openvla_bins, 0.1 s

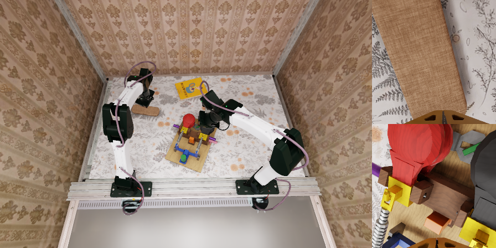R 75 -2 905, -36 23 90, 93 17 33, 0. L -225 -120 1062, -9 28 96, 41 -86 29, 0. Camera 958, -3 -49 -87

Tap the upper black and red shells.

133 125 134 124 138 136 0 137 130 125 127 136 140 0
